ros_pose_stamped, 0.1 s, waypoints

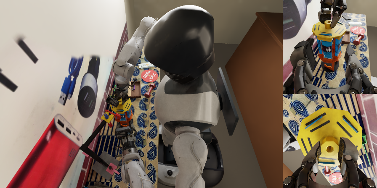R 339 -68 302, 13 26 -96, 91 -42 1, 35. L 284 76 326, 31 -95 -5, -95 -31 0, 57. Camera 168 380 1055, 5 -57 -82, -100 -9 0
right_pose: {position: {x: 0.3393, y: -0.0677, z: 0.3018}, orientation: {x: -0.832, y: -0.534, z: -0.126, w: 0.077}}
right_gripper: {position: 0.0348}
left_pose: {position: {x: 0.2845, y: 0.0762, z: 0.3260}, orientation: {x: 0.587, y: -0.423, z: 0.559, w: 0.405}}
left_gripper: {position: 0.0569}

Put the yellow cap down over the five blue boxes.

right_pose: {position: {x: 0.3358, y: -0.0683, z: 0.2994}, orientation: {x: -0.888, y: -0.437, z: -0.129, w: 0.060}}
right_gripper: {position: 0.0237}
left_pose: {position: {x: 0.2848, y: 0.0760, z: 0.3260}, orientation: {x: 0.587, y: -0.423, z: 0.559, w: 0.405}}
left_gripper: {position: 0.0580}
